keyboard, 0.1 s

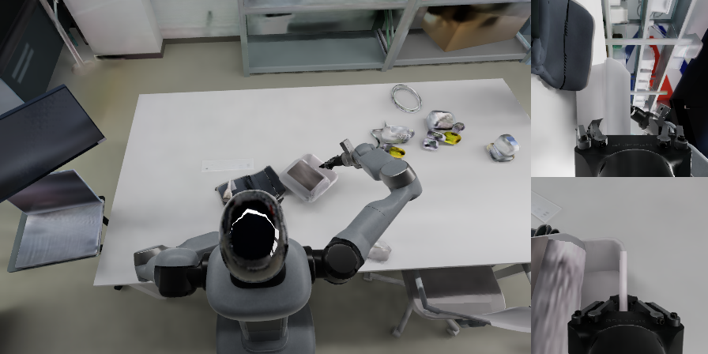R 278 1281 830, -49 81 32, 72 17 67, 12. L 66 1217 624, 73 0 69, 0 -100 0, 70. Camera 1339, -1 86 51, 100 1 0

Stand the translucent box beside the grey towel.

R> x12
